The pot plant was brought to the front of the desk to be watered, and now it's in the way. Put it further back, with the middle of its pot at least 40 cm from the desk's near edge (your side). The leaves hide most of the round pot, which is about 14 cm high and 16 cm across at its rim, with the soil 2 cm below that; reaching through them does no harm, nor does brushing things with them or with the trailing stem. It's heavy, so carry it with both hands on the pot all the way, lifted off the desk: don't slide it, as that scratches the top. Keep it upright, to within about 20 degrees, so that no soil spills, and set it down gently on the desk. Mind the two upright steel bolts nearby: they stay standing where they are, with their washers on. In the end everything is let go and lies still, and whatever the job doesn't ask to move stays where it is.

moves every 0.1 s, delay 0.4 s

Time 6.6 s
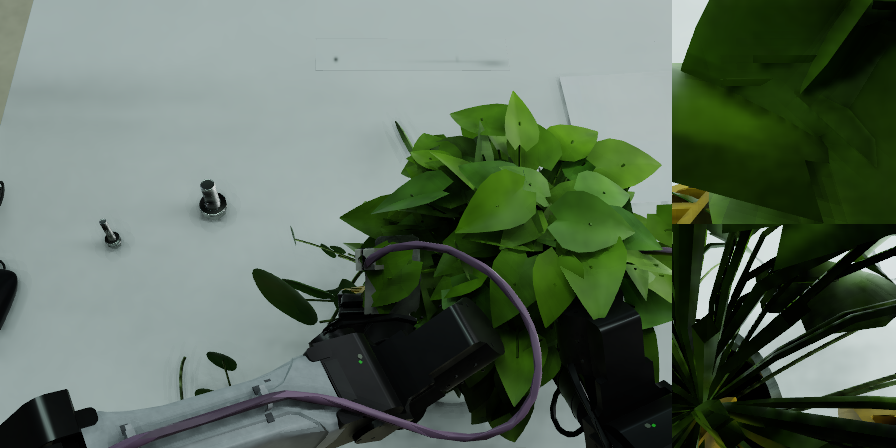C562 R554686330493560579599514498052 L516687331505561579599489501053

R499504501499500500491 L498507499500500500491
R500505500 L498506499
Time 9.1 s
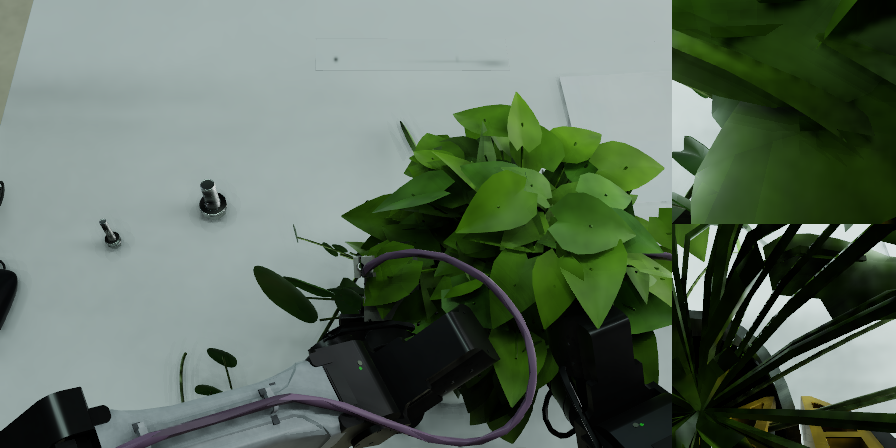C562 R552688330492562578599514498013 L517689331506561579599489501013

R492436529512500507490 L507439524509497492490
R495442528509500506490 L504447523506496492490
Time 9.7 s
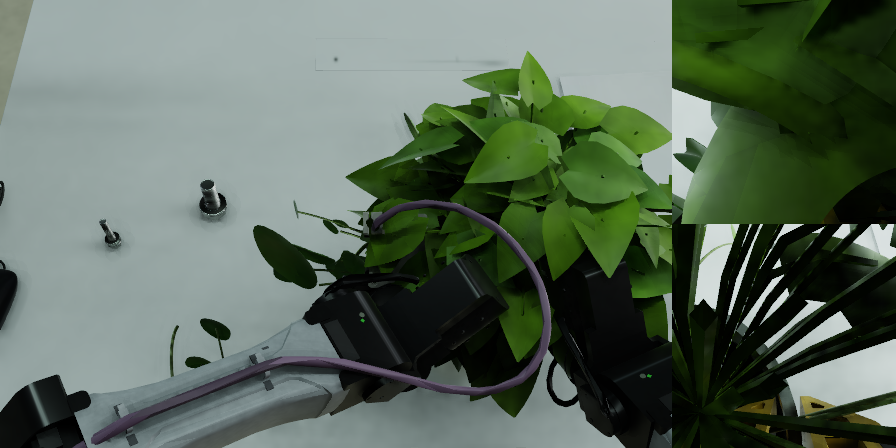C562 R552682334495570571599511496012 L517681336504567574600495499013

R494450519515500507490 L504455514512496491490
R493449519516500507490 L504454515513496491490
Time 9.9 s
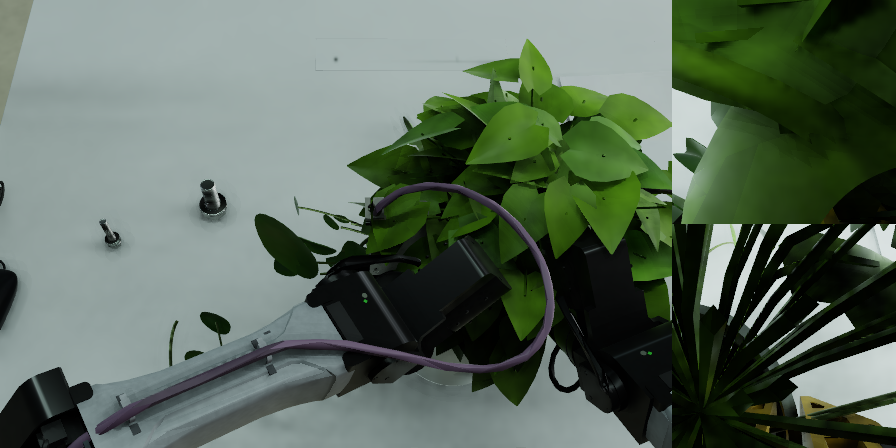C562 R552681336495572570599511496012 L517681337504569572600495499013

R493451518516500507490 L504456514512496491490
R493456517515500507490 L504461512511496492490
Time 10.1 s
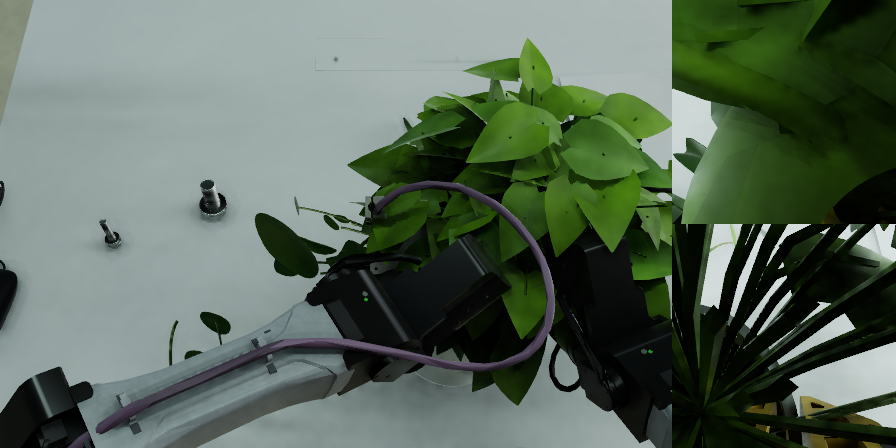C562 R552681335495572569599511496012 L517681337504569572600494499013

R494464513512501507490 L503468509509497492490
R493472510510501507490 L503477506507497493490
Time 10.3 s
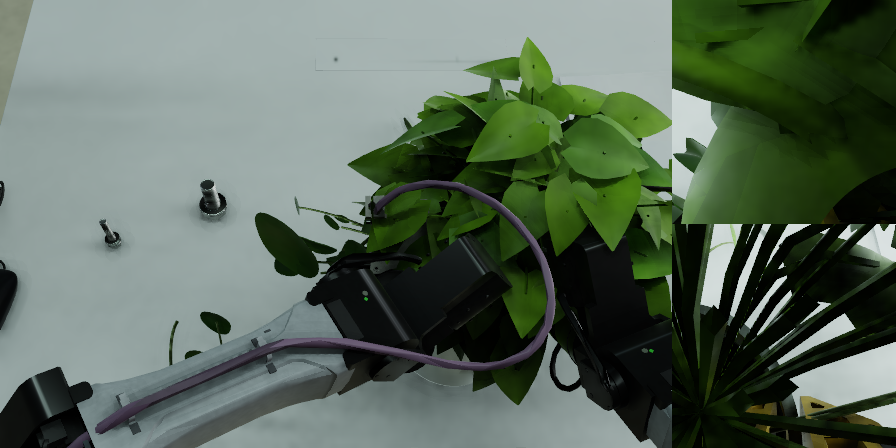C562 R553679336495571570599510496012 L517679338505568573600494499013

R492479508508500507490 L502483504505497493490
R493484507507501506490 L503488503504497493490
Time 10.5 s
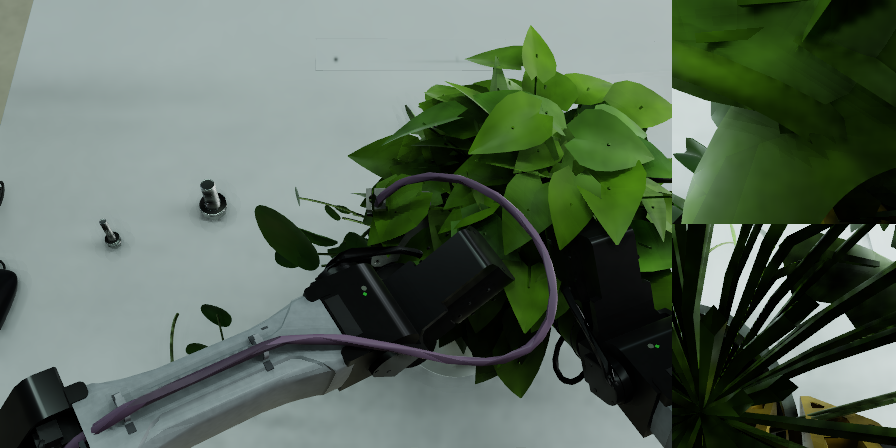C562 R553676338495569572599510497012 L518676339505566575600494499013

R494487506506501506490 L503492502502498493490
R494489505505501505490 L504494502502498493490
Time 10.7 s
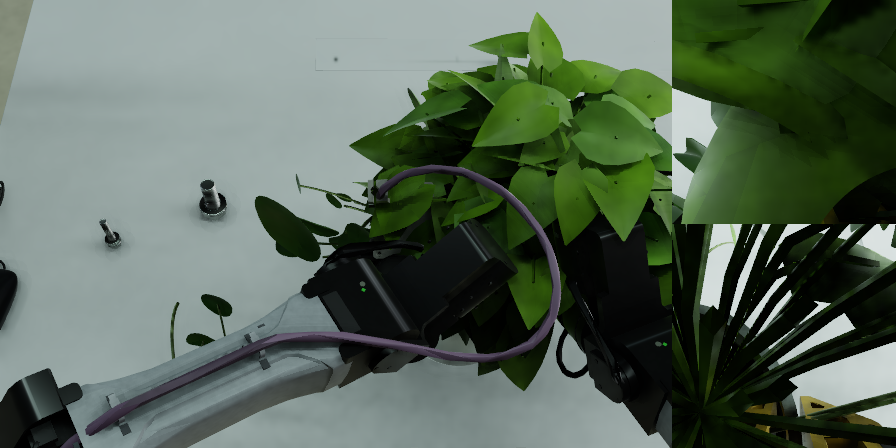C562 R553673339495567574599511497012 L518673340505563577600493499013

R495490505504501505490 L504496501501498493490
R496492504503501505490 L505497501500498493490
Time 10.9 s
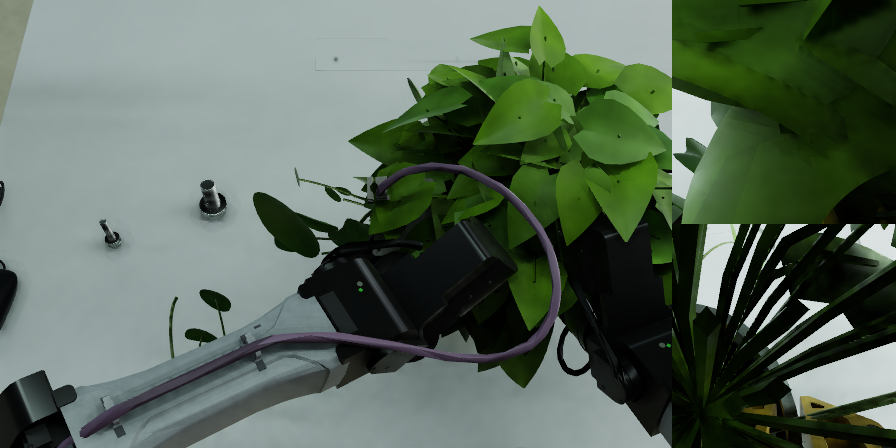C562 R553672339495566575599511498012 L517672340504563578600494499013

R496493504503501505490 L505498501500498493490
R497493504503502504490 L505498501500499493490
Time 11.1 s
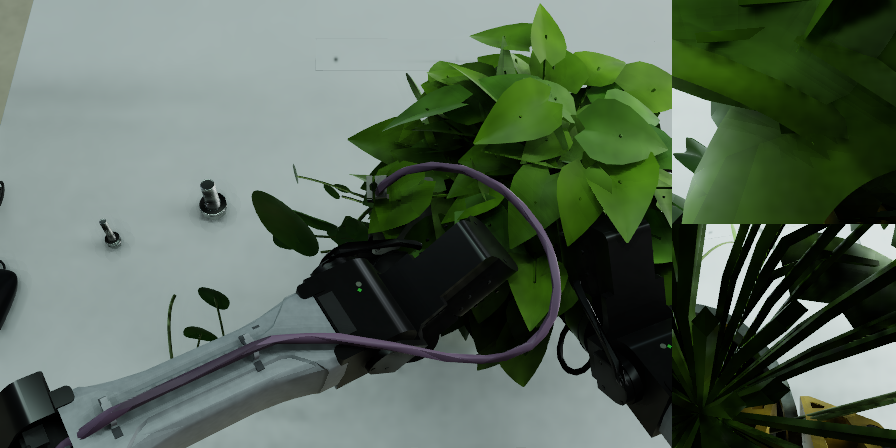C562 R552671339494565576599512498012 L517671340504562579600494500013

R494493516503502503490 L497498512500499495490
R491493527503502501490 L489498524500499496490
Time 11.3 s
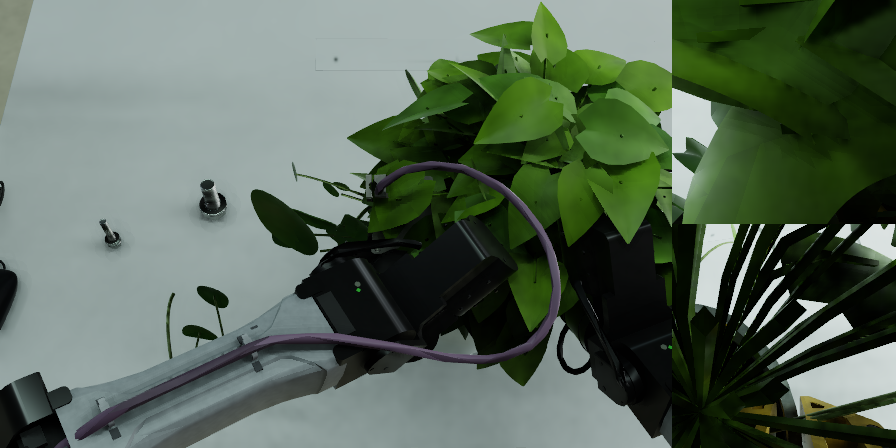C562 R552671339494565576599512498012 L517671340504561579600494500013

R484494540503501501490 L485499534500499496490
R480498547502501501490 L482502542499500497490
R481501546502502502490 L483505542498500498490
R483504545501503501490 L486506542497501498490
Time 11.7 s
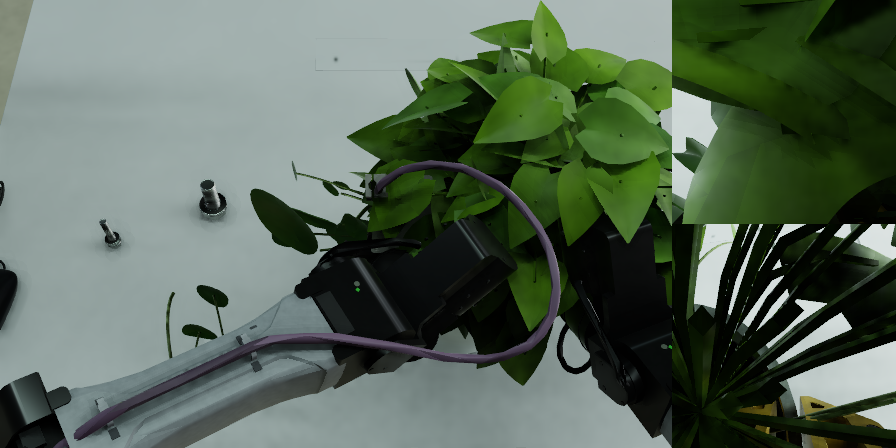C562 R551669342493564577599512499012 L516669343504561579600493500013

R487505545500504501490 L489509543497502497490
R490509544500505500490 L492513543496503496490
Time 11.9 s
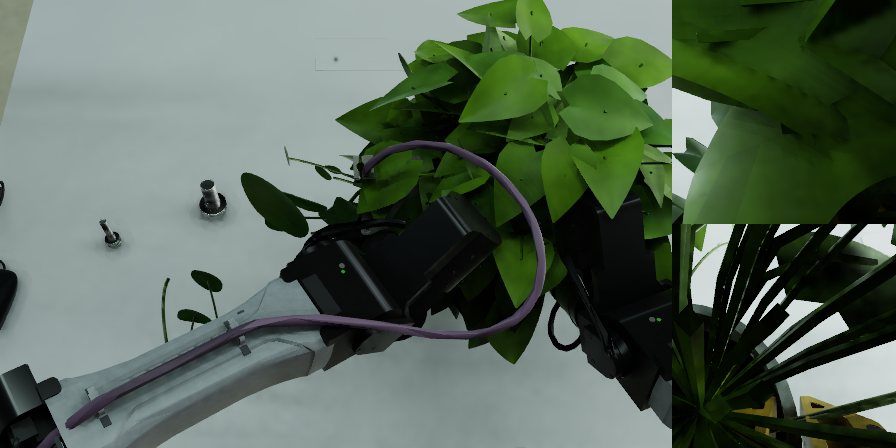C562 R548668348492564577599512500012 L513669348504560580600492501013

R490512544499506499490 L492517544495504496490
R491513544499506499490 L493518544495504496490
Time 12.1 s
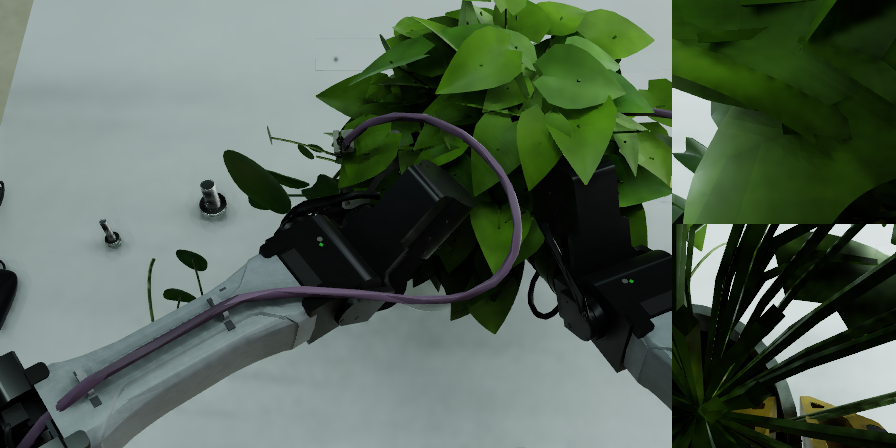C562 R544667354490562577599514502012 L508667354502559581600493503013

R492513543499506498490 L494518543495504496490
R492514542499506498490 L494519542495504496490
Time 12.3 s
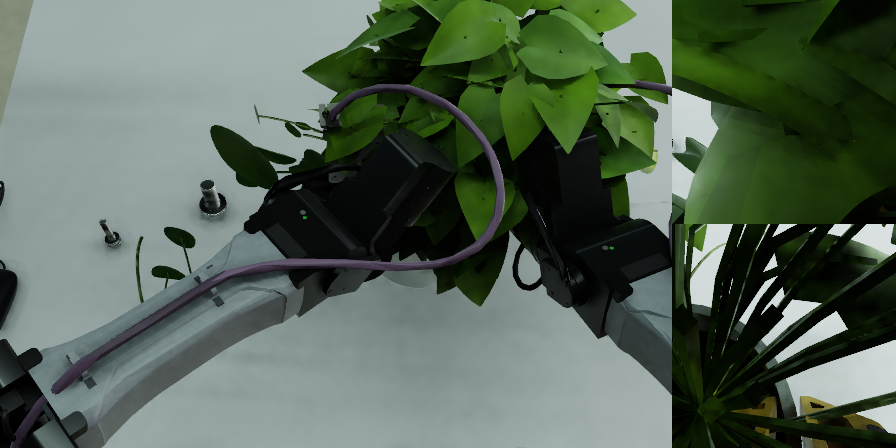C562 R540666361489562578599514503012 L505666361501559581600493504013

R492515542498506498490 L494521542495504495490
R493516540497506497490 L494523540494504495490
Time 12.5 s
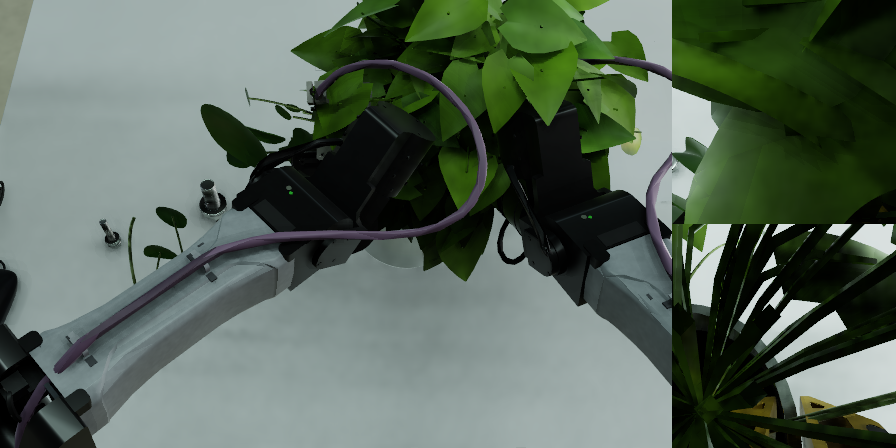C562 R538667368489562577599515503012 L502667368501559581600494504013

R493519540497506497490 L494525540494504495490
R493521538497506497490 L494527539493505495490
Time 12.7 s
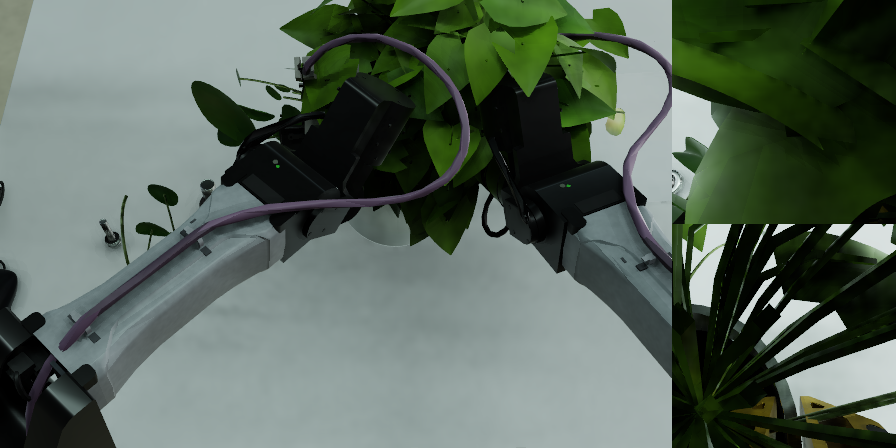C562 R535667375488562578599515503012 L500666374500559581600494504013

R494523536496506497490 L495529537493504495490
R493528536496506497490 L495534536493504495490
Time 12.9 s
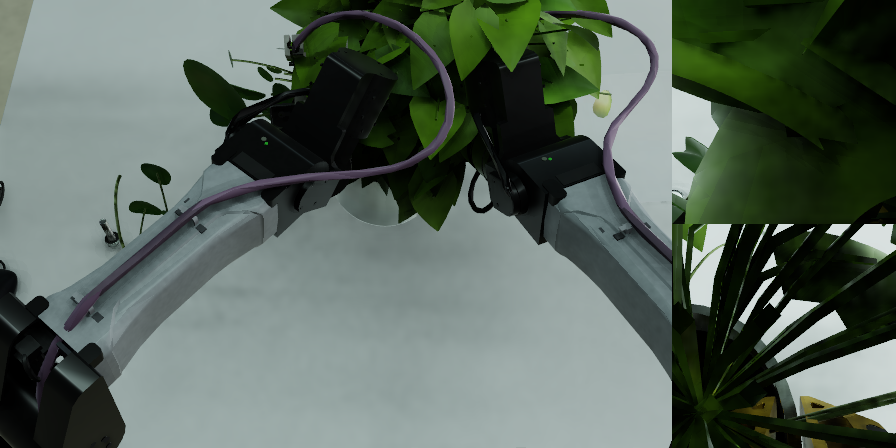C562 R532667382488561578599515503012 L497667382500559581600494504013

R493533535496506497490 L494539535492504495490
R494535532495506497490 L495542532492504494490
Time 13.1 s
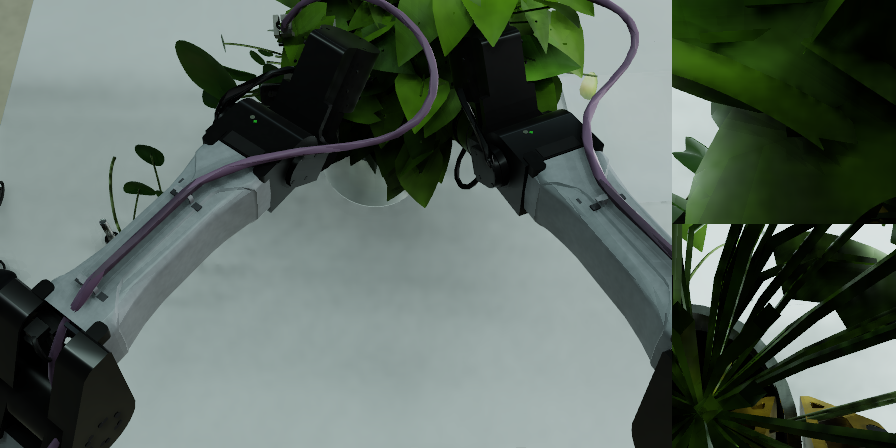C562 R529668389488561578599515503012 L494667388500558581600494504013

R497541525495506497490 L498548525492504494490
R500544517495506497490 L501551517492504494490
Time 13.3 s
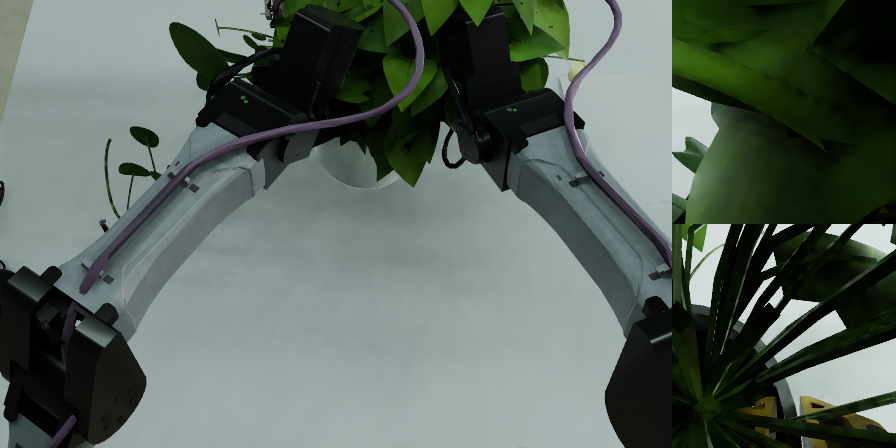C562 R527669396488561578599516503012 L492668395500558581600494504013

R504538509495506497490 L505545508492504495490
R507535506496506497490 L508542505493504494490
